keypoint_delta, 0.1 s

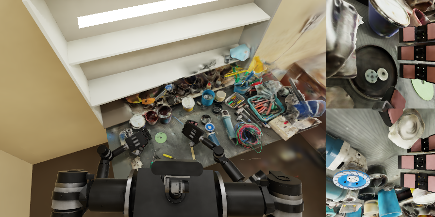R 224 1403 666, -41 91 10, -1 -11 99, 44, tips -27 91 161, -23 150 177, -37 155 138, -34 175 112. L -185 1408 595, 75 64 -16, -27 7 -96, 37, tips -21 -99 155, -31 -137 154, -38 -155 128, -37 -172 100. Camera 1467, -2 84 55, 100 2 0

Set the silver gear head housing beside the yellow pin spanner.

R472499467497499521514499511t500500500i500500500m500500500r500500500 L500500500501500504499501495t501500499i500500500m500501500r500501500
